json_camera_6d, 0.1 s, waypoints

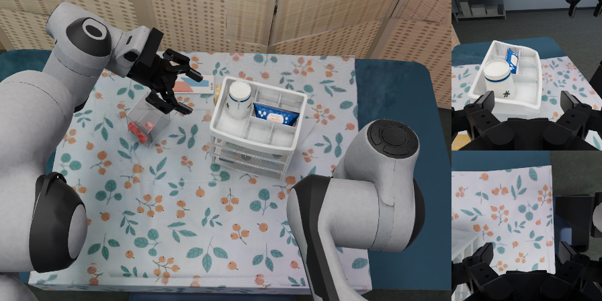R 223 127 867, -1 44 90, -9 89 -44, 85. L -73 -129 973, 82 42 40, -23 87 -44, 85. Camera 1142, 1 -42 -91
{"right": {"position": [0.223, 0.127, 0.867], "rotation": [0.996, 0.088, -0.032, -0.093, 0.893, -0.441], "gripper": 0.085}, "left": {"position": [-0.073, -0.129, 0.973], "rotation": [0.527, -0.263, -0.808, -0.235, 0.869, -0.436], "gripper": 0.085}}

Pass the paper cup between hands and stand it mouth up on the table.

{"right": {"position": [0.223, 0.127, 0.867], "rotation": [0.996, 0.088, -0.032, -0.093, 0.893, -0.441], "gripper": 0.085}, "left": {"position": [-0.053, -0.152, 0.984], "rotation": [0.434, -0.291, -0.852, -0.254, 0.868, -0.426], "gripper": 0.085}}
